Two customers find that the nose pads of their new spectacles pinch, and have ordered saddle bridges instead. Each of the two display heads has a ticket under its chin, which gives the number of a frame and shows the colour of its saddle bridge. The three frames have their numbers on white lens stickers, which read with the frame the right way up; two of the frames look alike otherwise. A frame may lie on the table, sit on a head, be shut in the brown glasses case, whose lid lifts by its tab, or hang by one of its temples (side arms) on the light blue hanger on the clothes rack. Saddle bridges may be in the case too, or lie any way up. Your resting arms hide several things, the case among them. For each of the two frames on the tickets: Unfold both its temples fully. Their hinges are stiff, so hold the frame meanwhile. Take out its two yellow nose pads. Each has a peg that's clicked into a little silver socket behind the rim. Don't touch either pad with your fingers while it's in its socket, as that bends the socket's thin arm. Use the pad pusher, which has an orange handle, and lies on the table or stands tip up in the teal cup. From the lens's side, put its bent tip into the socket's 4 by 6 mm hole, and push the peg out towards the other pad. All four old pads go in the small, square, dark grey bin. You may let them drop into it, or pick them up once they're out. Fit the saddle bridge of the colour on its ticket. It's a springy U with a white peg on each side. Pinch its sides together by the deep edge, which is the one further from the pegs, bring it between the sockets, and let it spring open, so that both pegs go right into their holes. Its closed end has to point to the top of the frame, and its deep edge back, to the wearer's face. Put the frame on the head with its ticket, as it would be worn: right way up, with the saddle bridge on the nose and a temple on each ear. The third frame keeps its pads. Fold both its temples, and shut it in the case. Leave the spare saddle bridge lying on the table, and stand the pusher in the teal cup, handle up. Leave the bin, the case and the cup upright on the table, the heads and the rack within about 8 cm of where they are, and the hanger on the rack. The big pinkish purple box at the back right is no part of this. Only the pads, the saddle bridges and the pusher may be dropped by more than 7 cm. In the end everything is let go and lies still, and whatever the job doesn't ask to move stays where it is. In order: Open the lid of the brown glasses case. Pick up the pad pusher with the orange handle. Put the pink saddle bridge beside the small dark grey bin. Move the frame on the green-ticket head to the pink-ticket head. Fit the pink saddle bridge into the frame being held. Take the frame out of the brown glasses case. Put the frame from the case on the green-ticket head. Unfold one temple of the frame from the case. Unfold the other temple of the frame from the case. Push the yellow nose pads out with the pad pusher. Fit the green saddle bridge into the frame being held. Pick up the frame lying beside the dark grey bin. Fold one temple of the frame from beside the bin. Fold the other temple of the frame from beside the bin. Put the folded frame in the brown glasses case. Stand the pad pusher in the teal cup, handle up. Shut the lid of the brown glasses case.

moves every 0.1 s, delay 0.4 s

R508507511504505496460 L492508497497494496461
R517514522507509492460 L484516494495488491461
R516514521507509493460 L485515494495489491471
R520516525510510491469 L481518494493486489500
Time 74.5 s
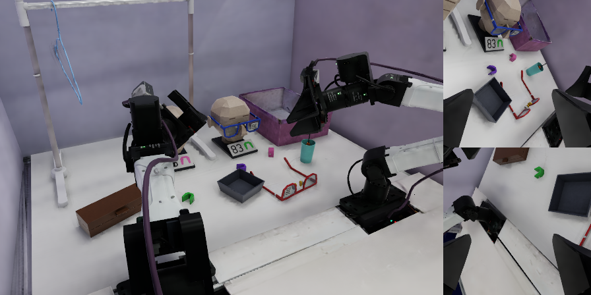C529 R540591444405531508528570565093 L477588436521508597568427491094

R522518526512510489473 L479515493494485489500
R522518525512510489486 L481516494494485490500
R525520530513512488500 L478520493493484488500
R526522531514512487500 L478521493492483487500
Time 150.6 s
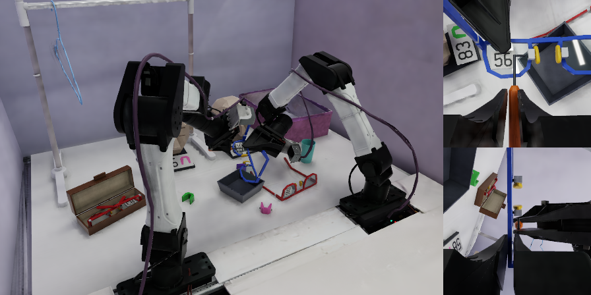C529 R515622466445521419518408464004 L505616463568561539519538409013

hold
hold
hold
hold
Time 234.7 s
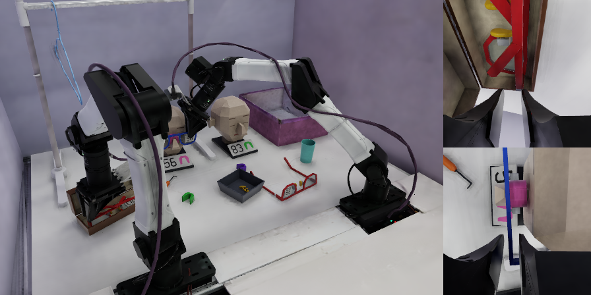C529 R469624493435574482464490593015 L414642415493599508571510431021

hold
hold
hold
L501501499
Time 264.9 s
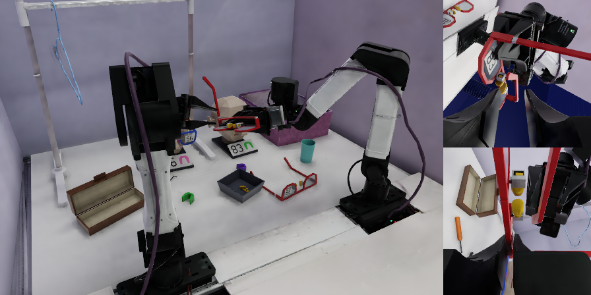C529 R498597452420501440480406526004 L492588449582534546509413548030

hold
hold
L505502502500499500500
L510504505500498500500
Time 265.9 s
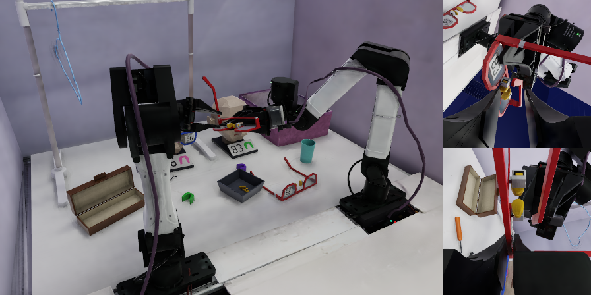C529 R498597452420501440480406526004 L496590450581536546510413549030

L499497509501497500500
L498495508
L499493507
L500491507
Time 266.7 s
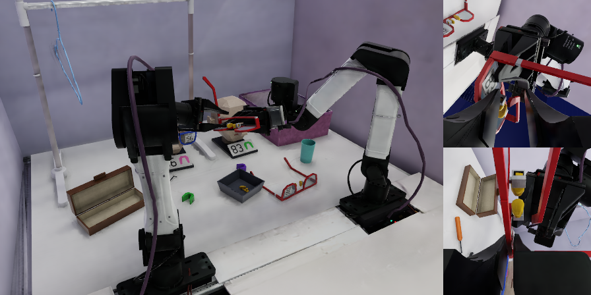C529 R498597452420501440480406526004 L500591453579536549509414550030

L500471504521509514500
L501475502521509514500
L502476500521509514500
L503476499521510514500
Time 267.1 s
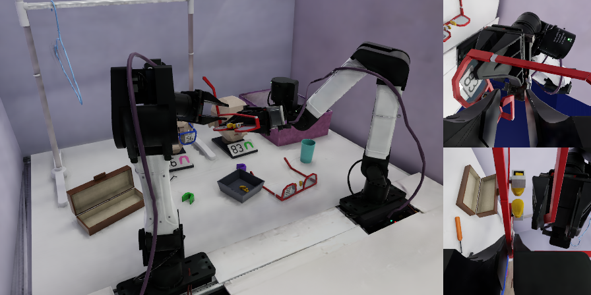C529 R498597452420501440480406526004 L499583455579535551517409537030

L504475497521510514500
L505474496522510515500
L506476494522510515500
L506476493523509515500
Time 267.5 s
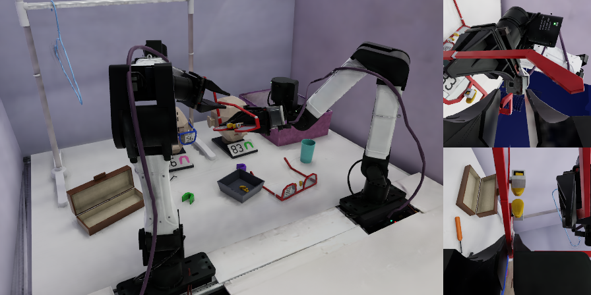C529 R498597452420501440480406526004 L500576455579535551531406517030

L507476491523509515500
L508474489524509515500
L509472486525510515500
L509472485526510515500
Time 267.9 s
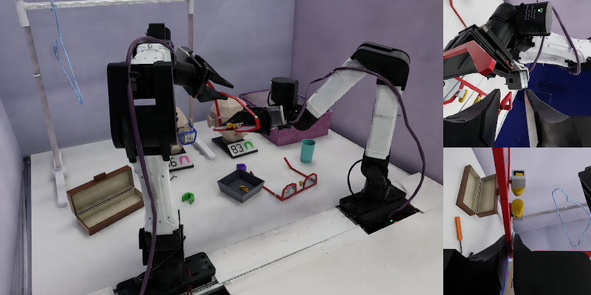C529 R498597452420501440480406526004 L502569453579535550543410496030

L510475484526510515500
L510477484525510515500
L510479483525509515500
L510480483525509515500
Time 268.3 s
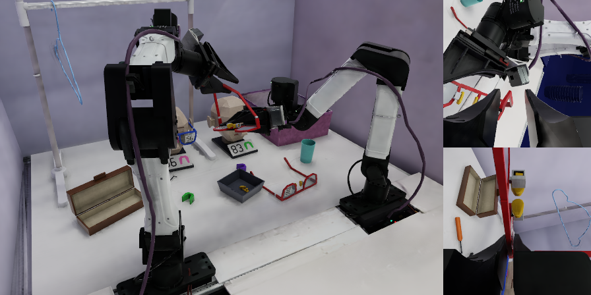C529 R498597451420501440479406526004 L505563450579535550553420473030

L511482483526509515500
L511482483526509515500
L510484484525508515500
L510485485523507514500
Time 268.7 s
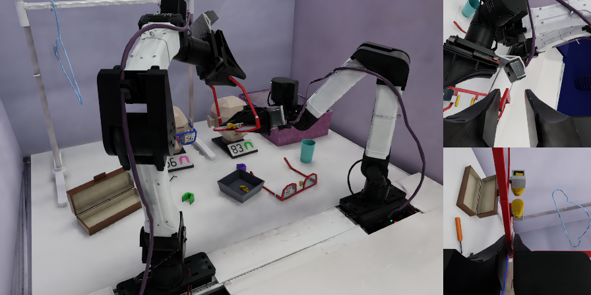C529 R498597451420501440479406526004 L510558445580535549559435451030

L506488490517505510500
L503490494511502506500
L499491499506501503500
L499491499504500502500
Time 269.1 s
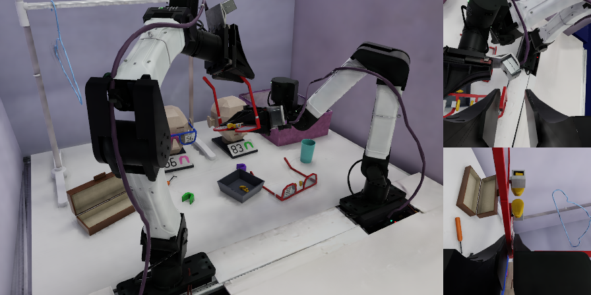C529 R498597451420501440480406526004 L514554439580535549560456433030

L499491499503500501500
L500491500503500501500
L497492503503500500500
L494493506503500500500
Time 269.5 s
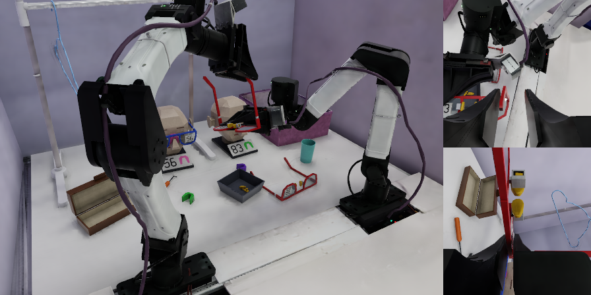C529 R498597451420501440480405526004 L515554437579536550561464429030

L491493505503501500500
L488492504
L485491500
L485491497
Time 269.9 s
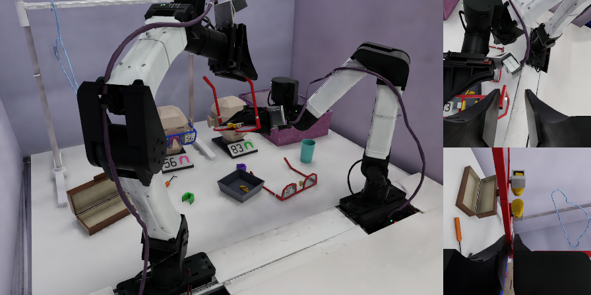C529 R498597451420501440480405526004 L515554437579536550561465429030

L487493495
L491495496
L493495496
L493495496
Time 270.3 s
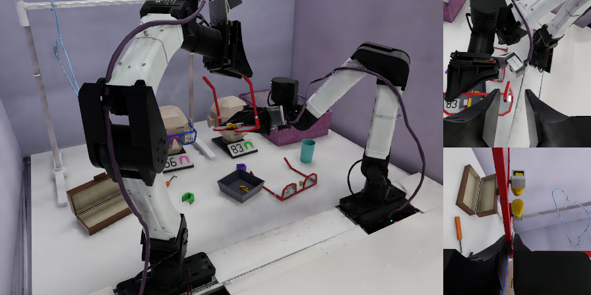C529 R498597452420501441480406526004 L511552437578535552562467429030

L492493496
L491492496
L491492495
L494494496
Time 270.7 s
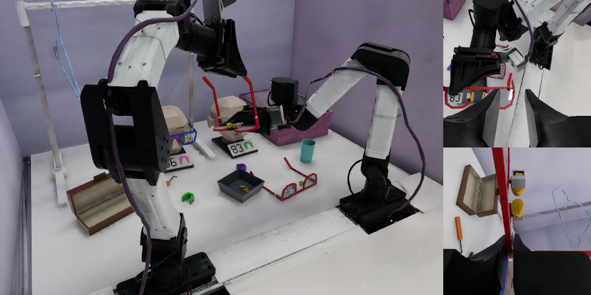C529 R498597452420501441480406526004 L508551436578536551562466429030

L496495497
L498496499
L499496500
L498495500
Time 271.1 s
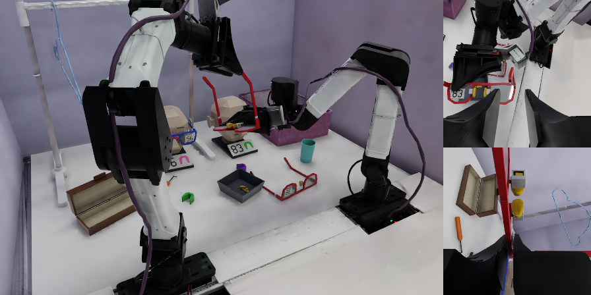C529 R498597452420501441480406526004 L506550435578536551562467429030

L499495501
L499496501
L500498501
L500501502
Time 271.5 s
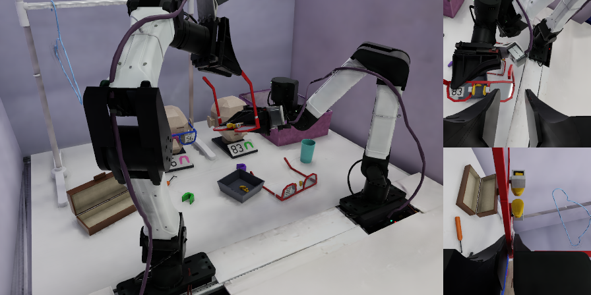C529 R498597452420501441480406526004 L506550434579536550561466428030

L500502502
L500502502
L500502502
hold
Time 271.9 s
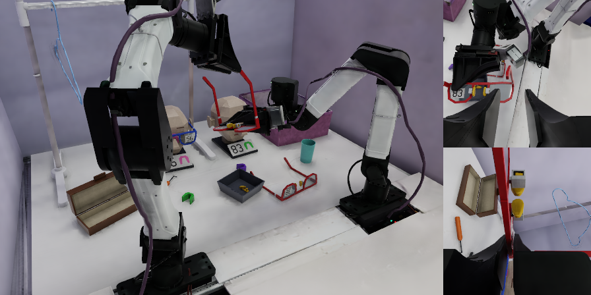C529 R498597452420501441480406526004 L505548434580534550560467427030

hold
hold
L493513505500497501500
L486525509500495503500
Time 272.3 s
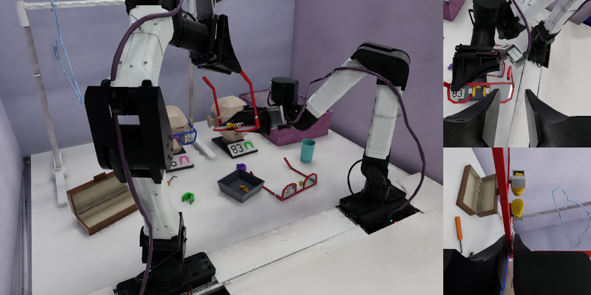C529 R498597452420501441480406526004 L505549435579534550560466428030

L480537513500494505500
L478541514501494506500
L479537514503494506500
L478536515505494507500
L477536515506493507500
L476536516506493508500
L476538517505493508500
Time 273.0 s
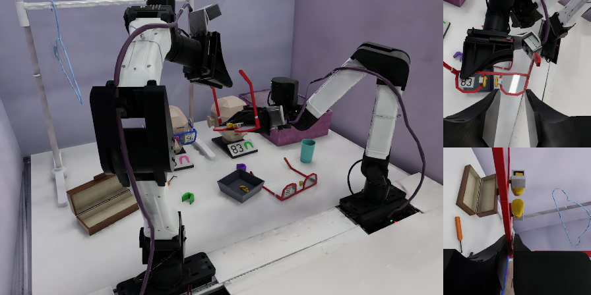C529 R498597452420501441480406526004 L499561438575540553566465433030

L475538518505493509500
L475539518505492509500
L474539518505492509500
L474539518505492509500
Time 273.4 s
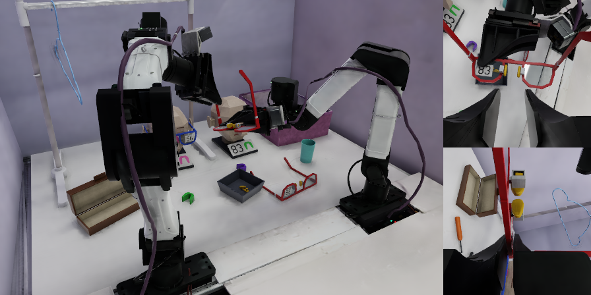C529 R498597452420501441480406526004 L493573441570543557571468437030

L474537518505492509500
L474538519505492509500
L474540519504492509500
L474541520504492509500
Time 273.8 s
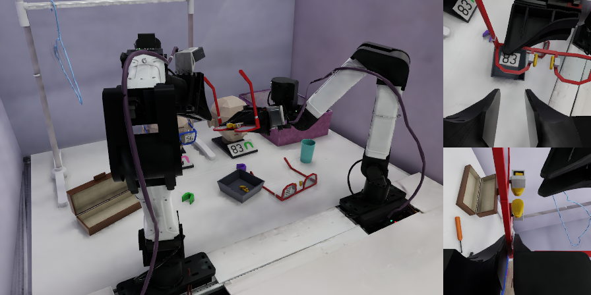C529 R498597452420501441480406526004 L486585445564547561576472442030

L473544520503492509500
L472544520503492509500
L472542520503492509500
L472542520503492509500
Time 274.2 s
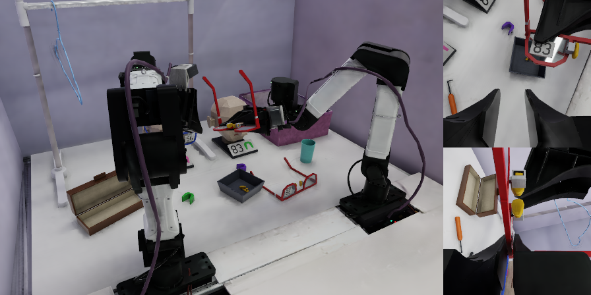C529 R498597452420501441480406526004 L480596448557549566581477446030

L472542519503491510500
L472542518503491510500
L472542518503491510500
L471540519503491509500
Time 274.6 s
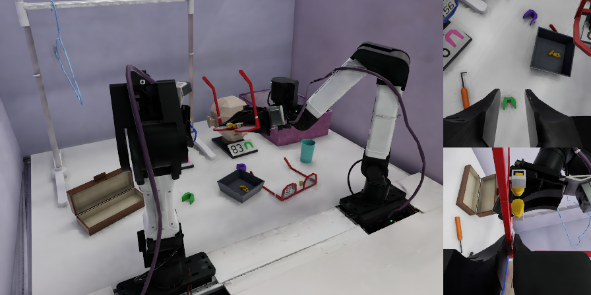C529 R498597452420501441480406526004 L473609453550553569586481452030

L472538518504492509500
L478528514504493508500
L481523512504494507500
L484518510504495507500
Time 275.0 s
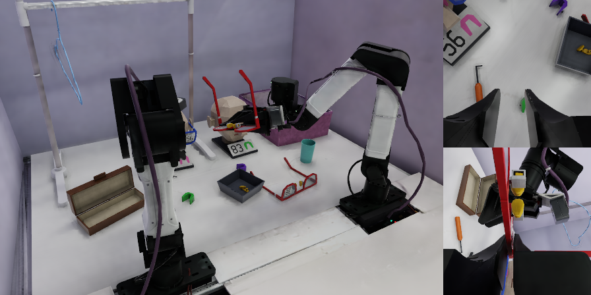C529 R498597452420501441480406526004 L467622457542556571590486458030

L484519509503495506500
L486520506501495506500
L487518504501495505500
L489515503501496505500
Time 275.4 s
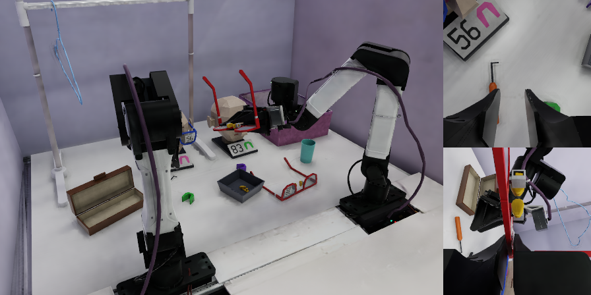C529 R498597452420501441480406526004 L462629460537557574592491461030

L490514502501496504500
L490514501501496504500
L491514501500496504500
L491514500500496503500
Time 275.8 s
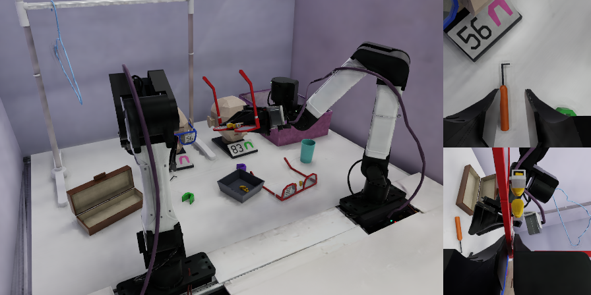C529 R498597452420501441480406526004 L459633462533557575593494464030

L493511499500497503500
L494509499500497503500
L495507498500497503500
L496507497500498502500
